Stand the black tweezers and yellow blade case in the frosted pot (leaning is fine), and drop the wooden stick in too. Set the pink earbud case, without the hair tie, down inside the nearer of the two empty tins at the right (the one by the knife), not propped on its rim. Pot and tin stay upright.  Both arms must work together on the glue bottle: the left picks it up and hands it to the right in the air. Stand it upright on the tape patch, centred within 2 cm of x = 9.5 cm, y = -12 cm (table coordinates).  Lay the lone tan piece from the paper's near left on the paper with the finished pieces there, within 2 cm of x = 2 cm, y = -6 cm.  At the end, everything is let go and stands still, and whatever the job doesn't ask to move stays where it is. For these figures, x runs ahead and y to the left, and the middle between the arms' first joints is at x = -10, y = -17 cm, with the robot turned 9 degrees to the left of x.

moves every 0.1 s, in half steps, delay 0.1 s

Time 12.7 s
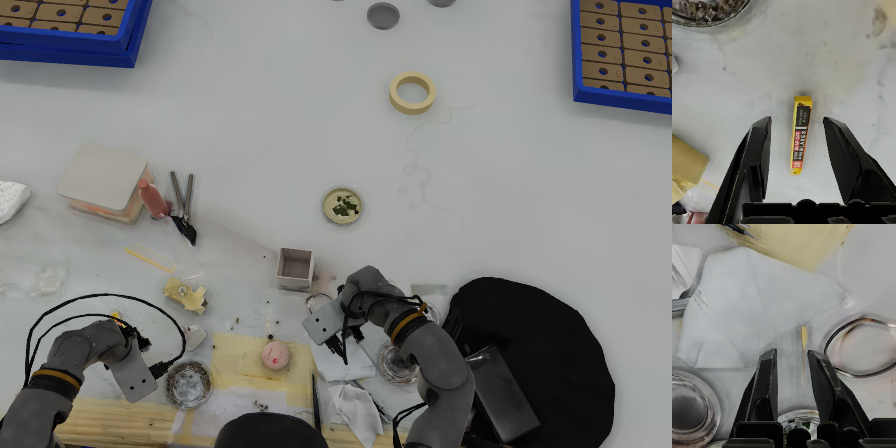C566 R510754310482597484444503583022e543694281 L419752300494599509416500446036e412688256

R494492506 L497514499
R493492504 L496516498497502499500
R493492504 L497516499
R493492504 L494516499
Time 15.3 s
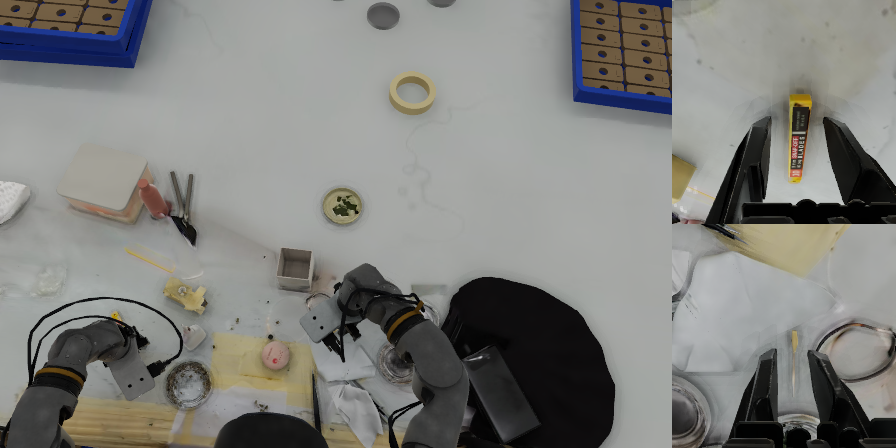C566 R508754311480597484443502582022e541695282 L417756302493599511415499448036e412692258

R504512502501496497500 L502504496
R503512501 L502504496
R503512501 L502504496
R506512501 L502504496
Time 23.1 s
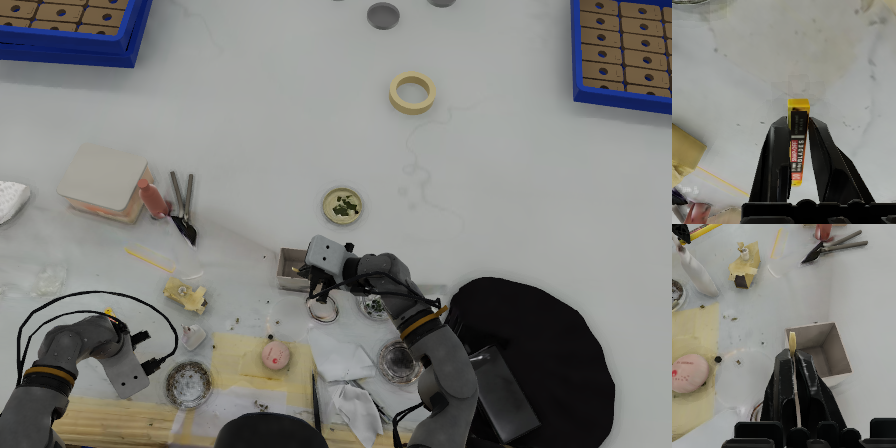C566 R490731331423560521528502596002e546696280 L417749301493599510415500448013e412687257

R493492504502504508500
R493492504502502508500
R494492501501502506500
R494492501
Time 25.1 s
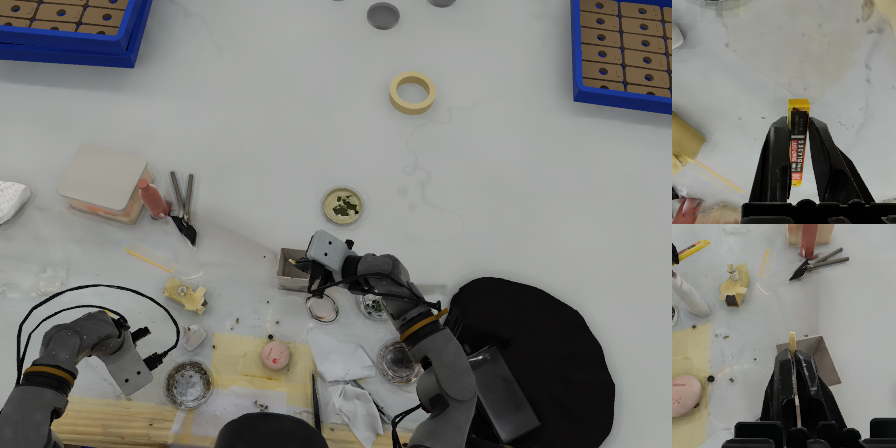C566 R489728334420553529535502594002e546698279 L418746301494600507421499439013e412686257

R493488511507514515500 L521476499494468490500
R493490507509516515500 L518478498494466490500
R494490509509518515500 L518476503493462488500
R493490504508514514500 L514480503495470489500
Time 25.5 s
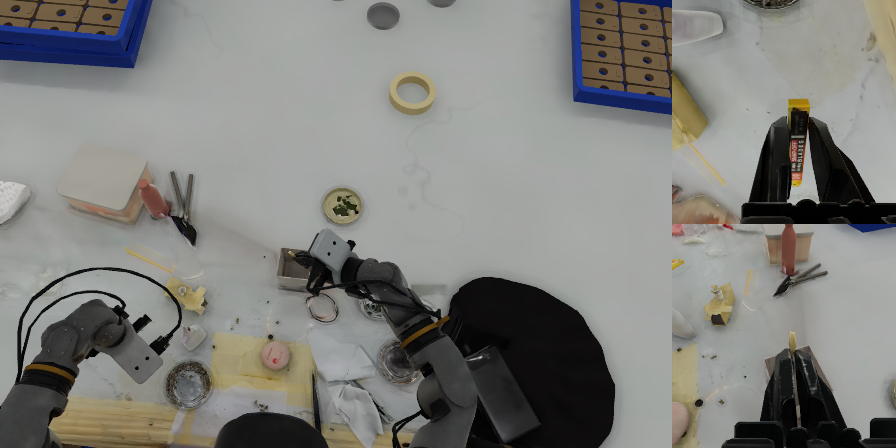C566 R488727336420545540545502589002e546701277 L421741302499600502435501424013e412684257

R494488509510516513500 L515480505494470487500
R494492509510520513500 L515478505493464485500
R492498510511524514500 L518474510494456483500
R489500509511524514500 L520476509494454478500
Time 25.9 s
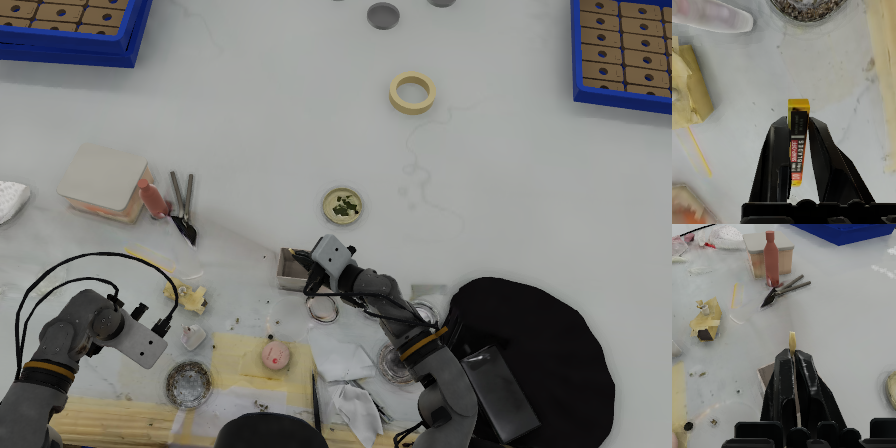C566 R488727338422537551556502583002e547705274 L423737303506600499451502413013e412684257

R491506508509518511500 L522476512495456477500
R494510506509512506500 L521476515497456476500
R498516504506504501500 L522476517499456475500e502488503
R498522501 L522478517499456472500e501486502
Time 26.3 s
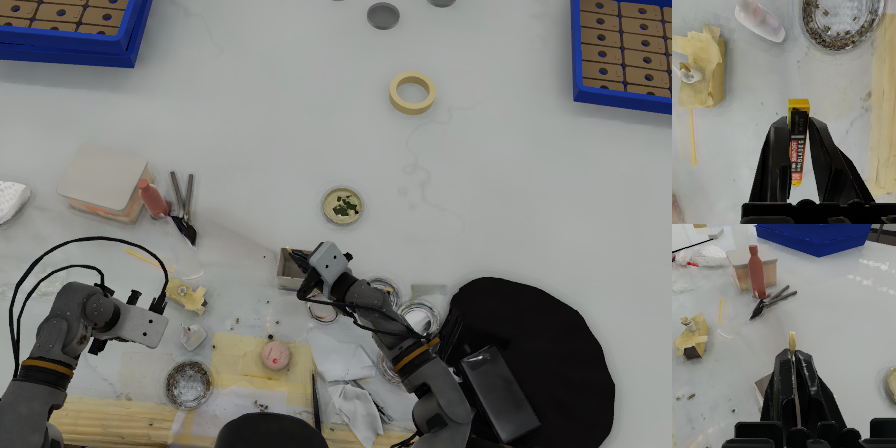C566 R486729339426530560564504577002e546709272 L426732305518598500476504403013e412683258

R497524499 L521480515499458472500
R495526496 L522486517498458471500
R495520496 L514488515500470481500
R495520496 L515486517502474480500
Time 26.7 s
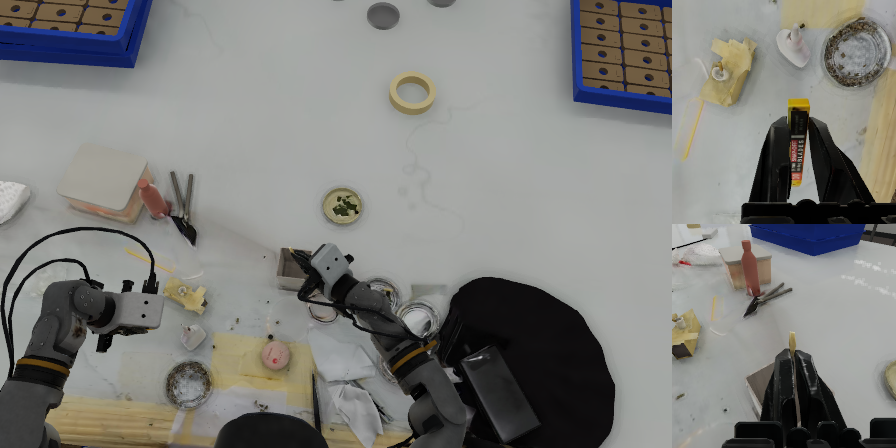C566 R487732340427529562566503575002e544711271 L429729308532595505500506400013e412681258

R494522494 L517484520505474478500
R494520494 L516486518506476480500
R496518493 L517486520506476480500
R494518494 L521484522510476478500
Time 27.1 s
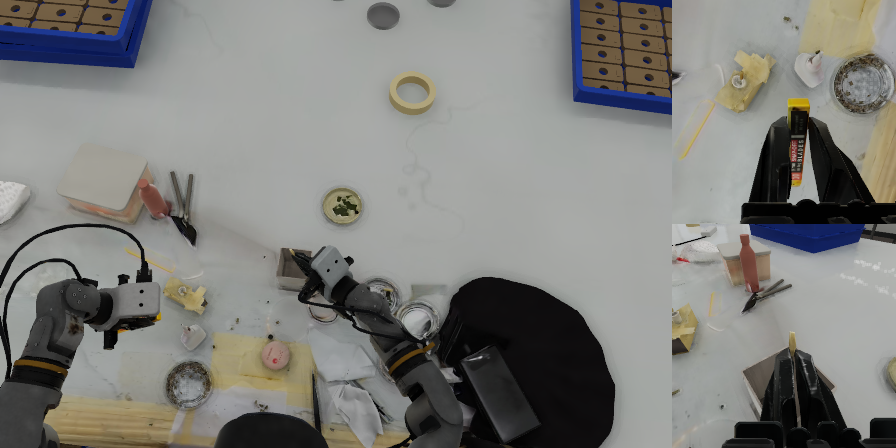C566 R487734340427529562566503575002e543711271 L431727311542590512515507401013e412681257

R493518493 L523484521509478476500
R493514493 L524484520509480476500
R494508494 L528484523510482475500
R493506493 L528484523513482475500
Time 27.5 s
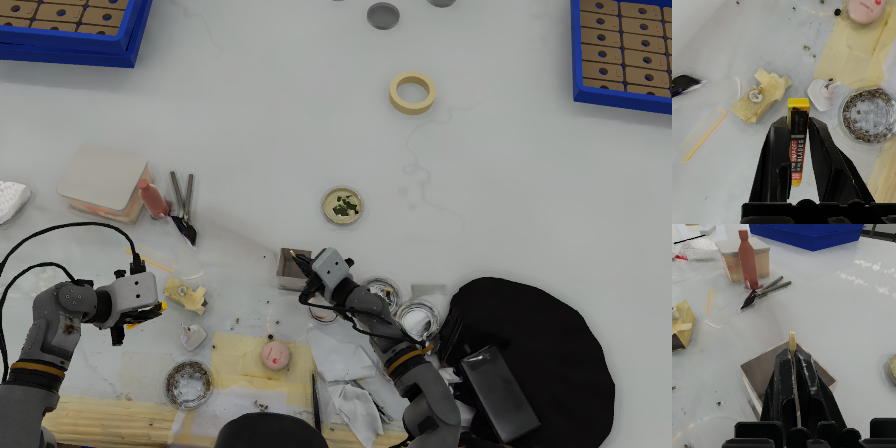C566 R487736340427529562566503575002e543712271 L434724314551583523529509405013e412680256

R491506494 L519488516508488483500
R491504494 L524486516510492482500
R491504494 L528486518512492481500
R493504493 L533486519514492477500
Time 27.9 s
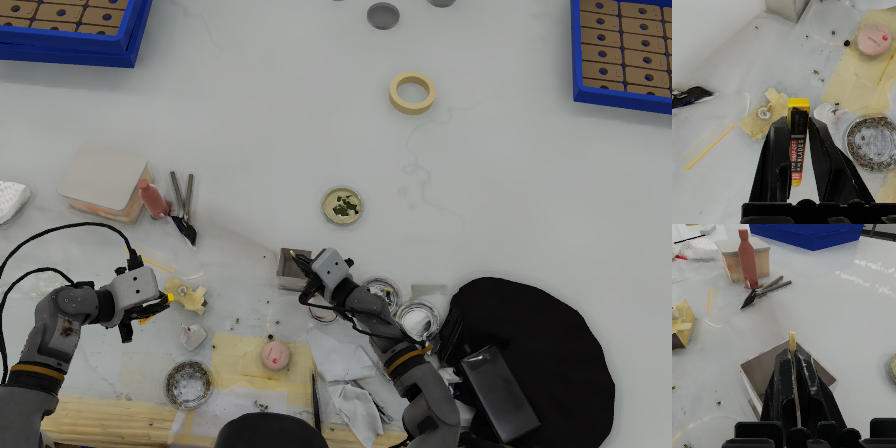C566 R487736340427529562566503575002e543712271 L437723317557576531537510408013e412680255

R493504493 L527486516513492480500
R493504493 L528484515513494480500
R493504493 L532484513513496480500
R494504494 L536482516515498479500
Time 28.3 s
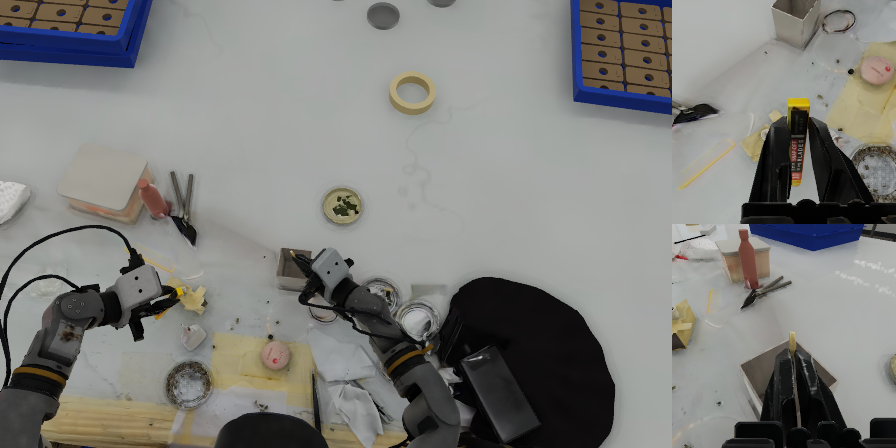C566 R487736340427529562566503575002e543712271 L441721319563567539543511410013e412680255

R495502496 L537484515514498477500
R495502496 L538486512514498477500
R495502496 L539486509515500479500
R495502496 L539486506513500480500
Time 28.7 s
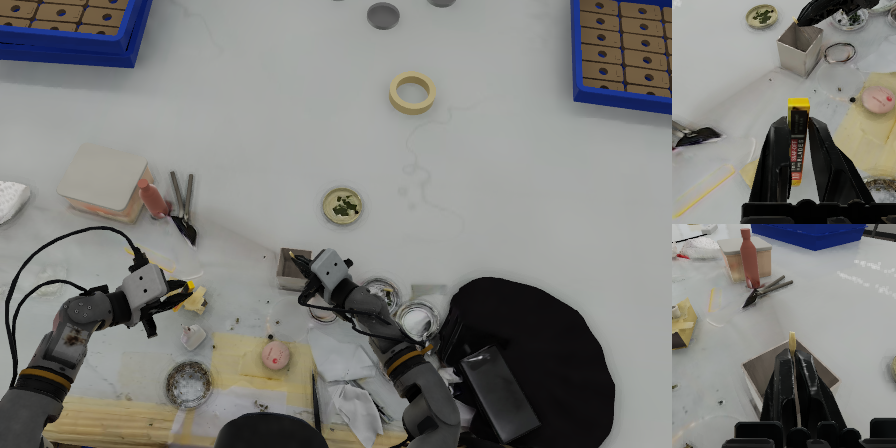C566 R487736340427529562565503576002e543712271 L447719321570556545546513412013e412682255

R495504496 L539484506513502480500e499510503
R496504498 L535486507512502481500
R496502498 L535490500510502482500
R495502496 L532494494508502486500
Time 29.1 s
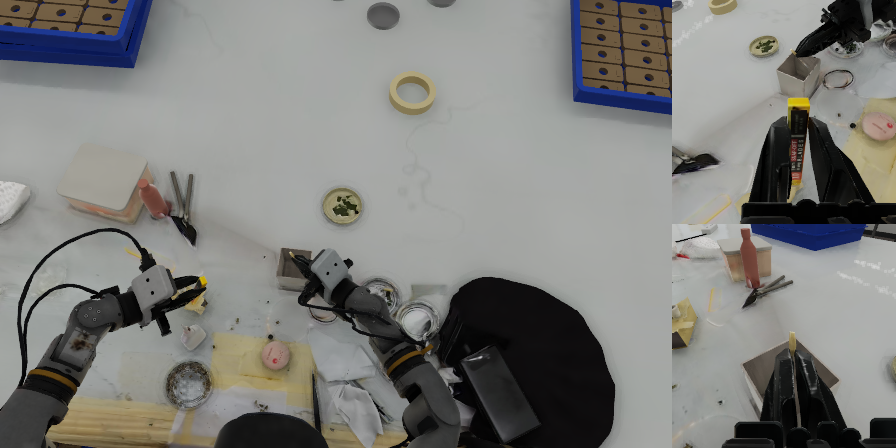C566 R487737340427529562565503576002e543712271 L452717322575545548547515413013e411683255

R495502496 L532490492509504488500
R495502496 L530490496507504489500
R495502496 L529490494507502489500
R495502496 L526492496505502490500
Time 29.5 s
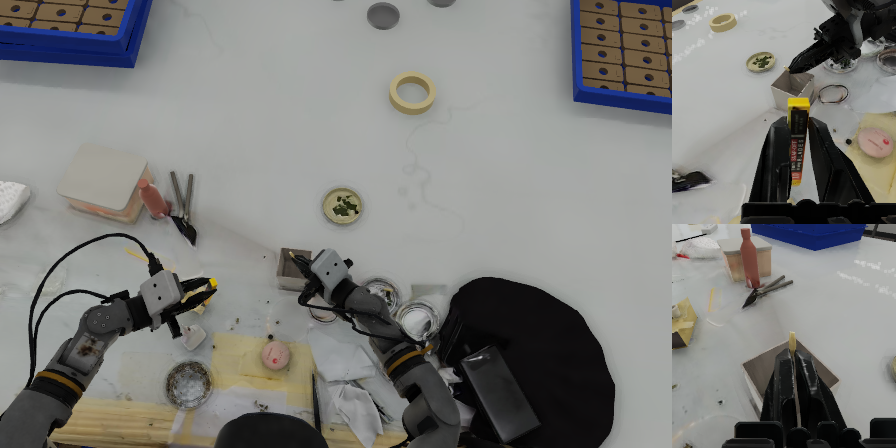C566 R487737340427529562565503576002e543712271 L457716322578539549547516413013e411684255

R495502496 L525490494505502490500
R495502496 L521490496505502490500
R495502496 L521490496506504491500
R496502498 L520492497505502492500
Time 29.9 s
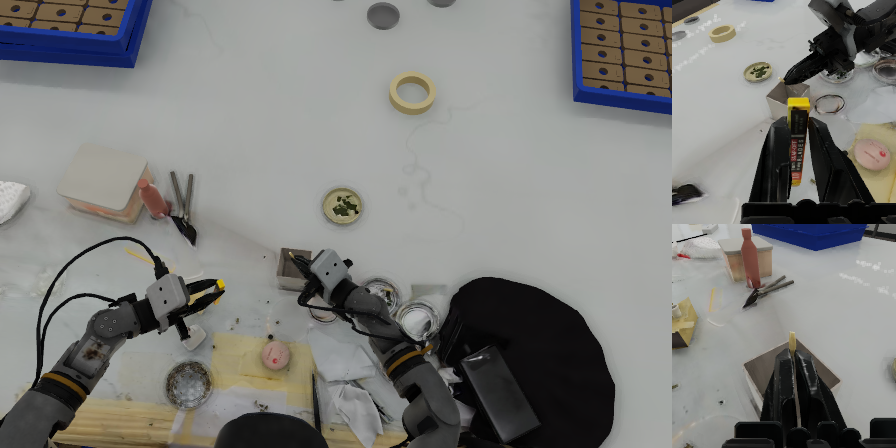C566 R487737340427529562565502576002e543712271 L460715321580534549547516413013e411685254

L517494497503502493500
L512494497
L512494497
L511494495504502495500
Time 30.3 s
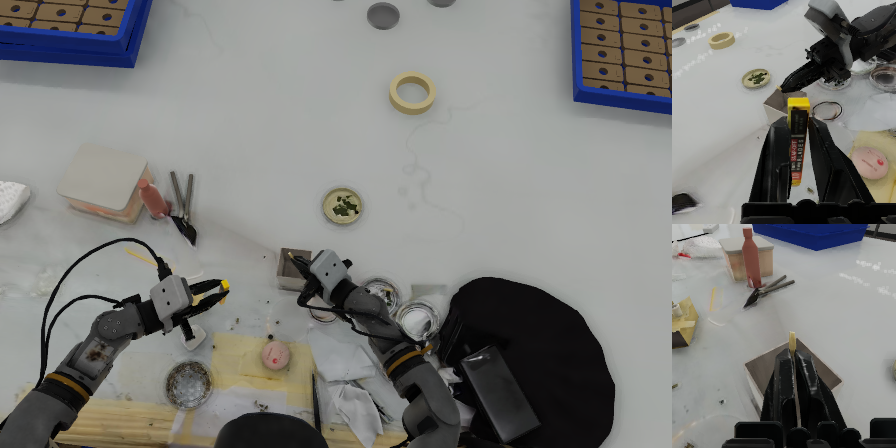C566 R487737340427529561565502576002e542712271 L462714320581532549547515413013e411686255

L513494494504502495500
L513494494504502495500
L514494496
L513494494
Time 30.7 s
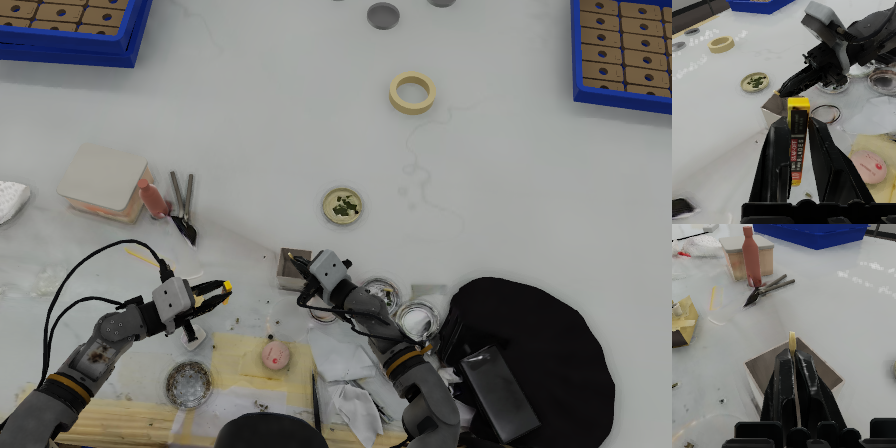C566 R486737339427530561565502576002e542712271 L463713320582530549546516413013e411686254

L513496494502502496500
L513496494
L511496495504502495500
L513496494504502495500
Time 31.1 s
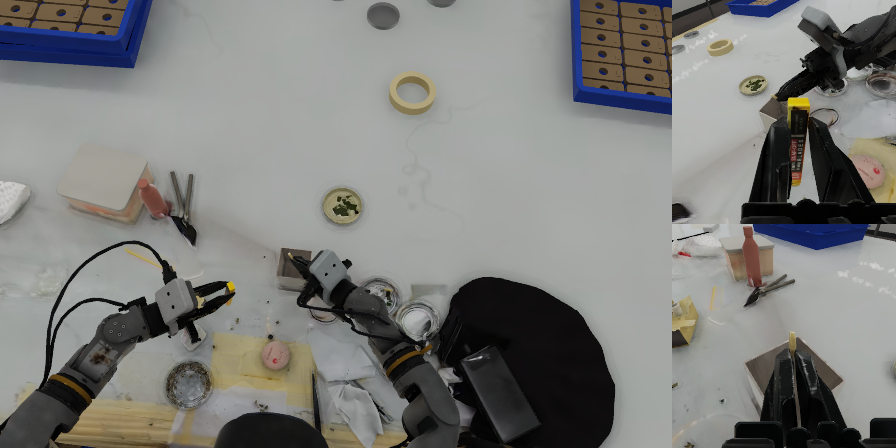C566 R486737339427530561565502576002e542712271 L465713319582529549546516413013e411687254

L513496494
L511496495
L509498495
L505498497
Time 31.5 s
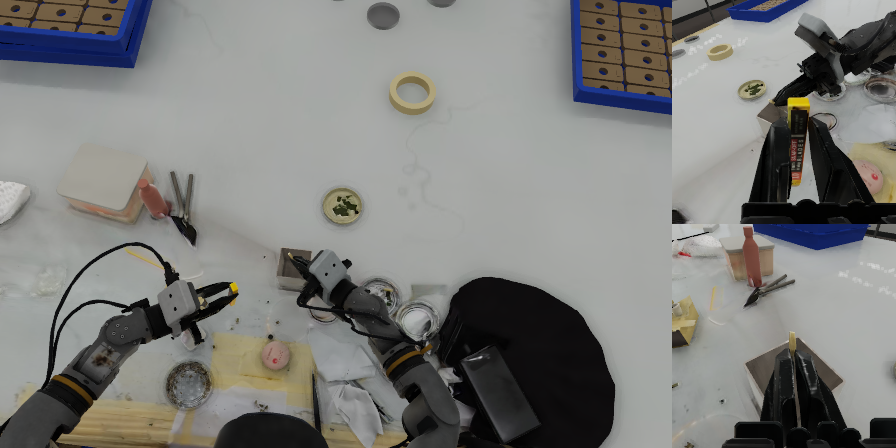C566 R486737339427529561565502576002e542712271 L466712319583527549546516413013e411687254

L503498498
L503498498
L503498498
L503498498
L503498498
L503498498
hold
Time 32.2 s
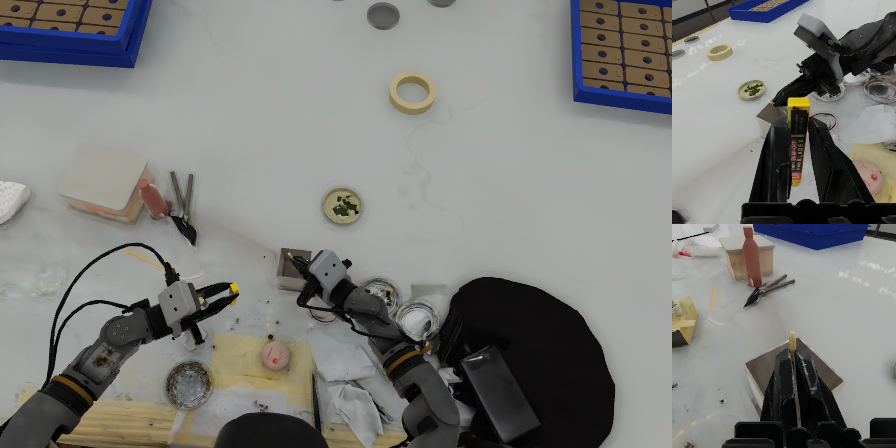C566 R486737339427529561565502576002e542712271 L466712319583527549546516413013e411687254

hold
hold
hold
R500500500500500500514
R500500500500500500512
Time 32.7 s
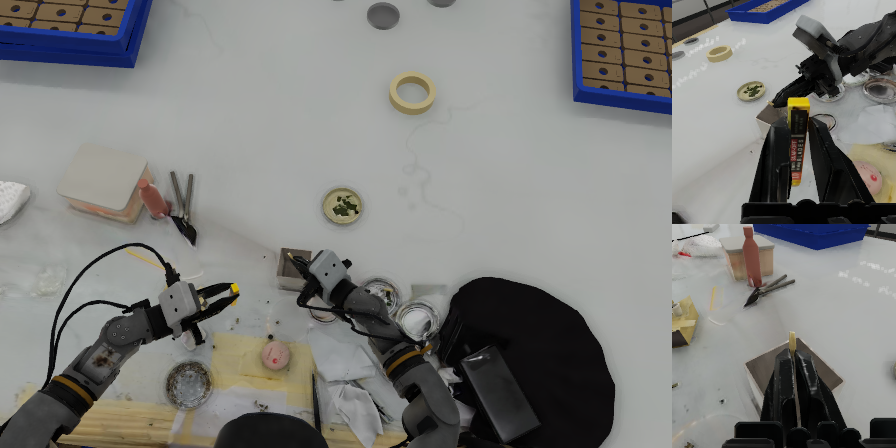C566 R486737339427529561565502576004e542712271 L466712319583527549546516413013e411687254

R500500500500500500507
hold
hold
hold
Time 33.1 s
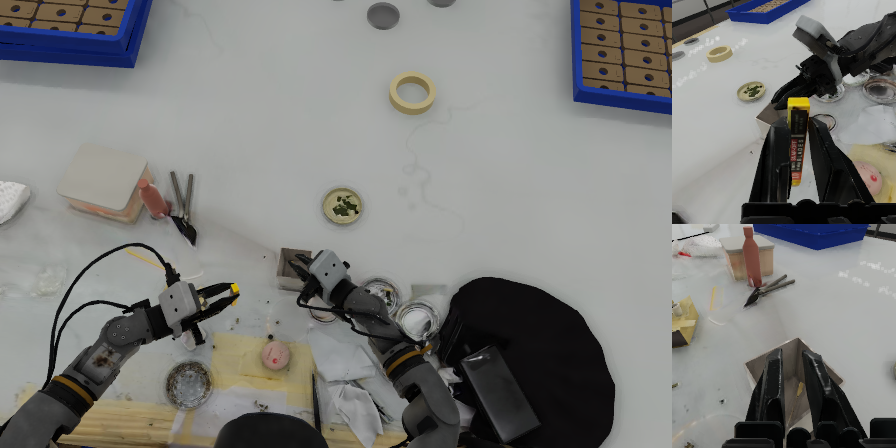C566 R486737339427529561565502576014e543712271 L466712319583526549546516413013e411687254

R503494489499496498500
R506488480498494497500
R505484471497490495500
R502490473493492497500
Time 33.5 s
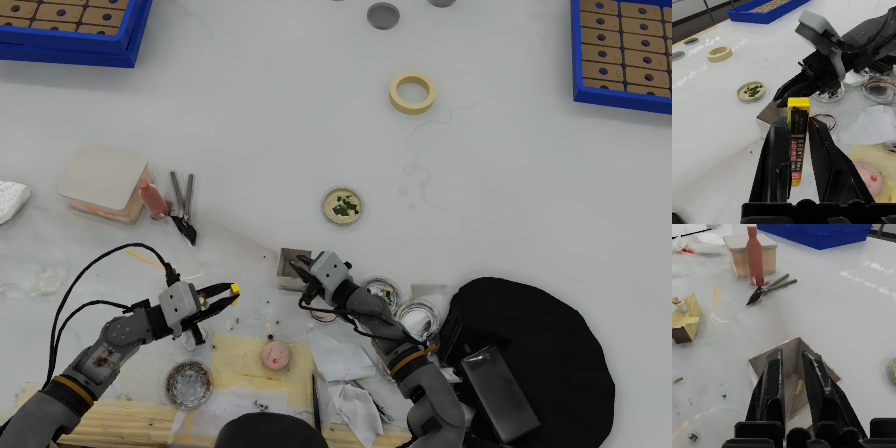C566 R487735338426531559563500578014e545711270 L466712319583526549546516413013e411687254

R497496472493492497523
R494502468493492497523
R492504465493492497513
R491504463492490495500
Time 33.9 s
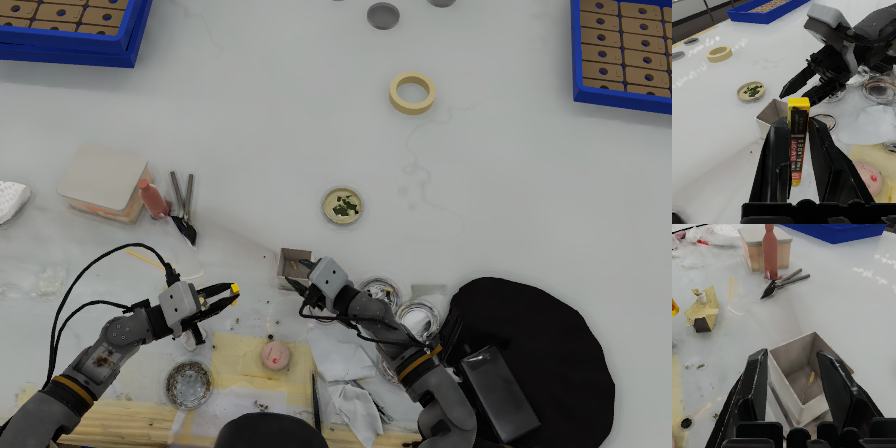C566 R487735333424535554558500582035e548710269 L466712319583526549546516413013e411687254

R490504464492490495500
R492504465492492495500
R492504465493492497500
R495504473493496497500
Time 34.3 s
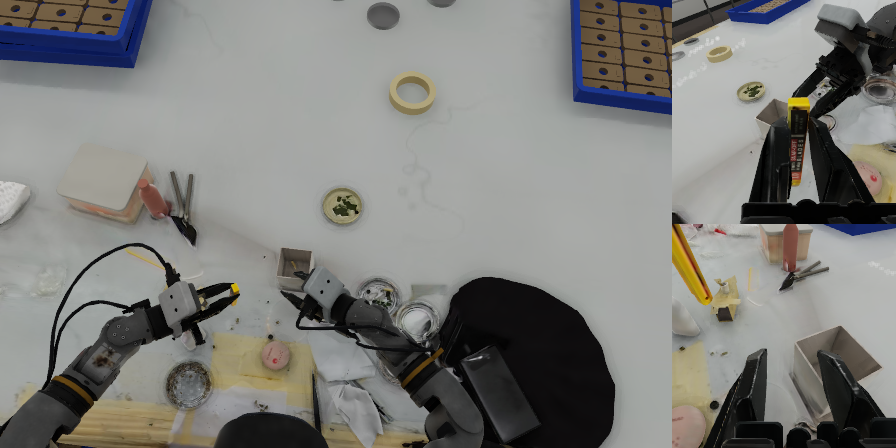C566 R485735327422539548552500585036e550710268 L466712319583526549546516413013e411687254

R496508474493496497529 L503500505
R495510473495496496529 L507500507
R494514468495496496518 L509502511498498501500
R493514466495494496500 L506506510498496504500
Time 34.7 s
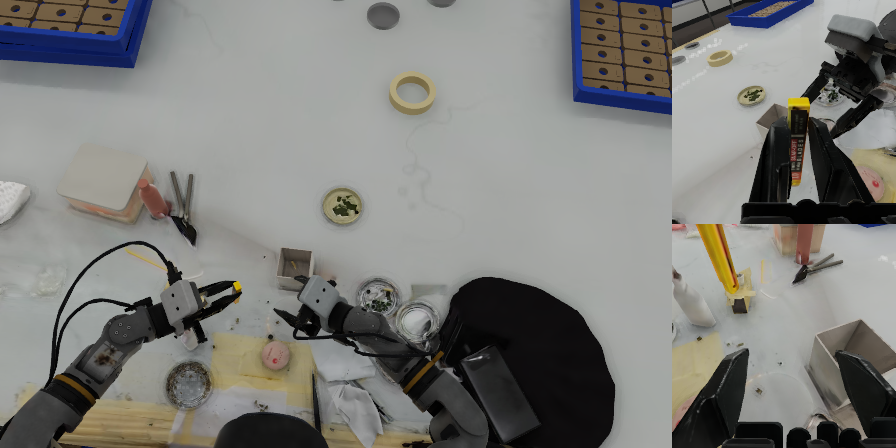C566 R484736322421543544549501587063e552709267 L468711319584525549546517413013e411688255

R496514467494494494500 L507506512498494504500
R496514467494496494500 L509504511
R496516467494496494500e502512487 L509504511
R493516466494496494500e501512486 L509504511497496502500
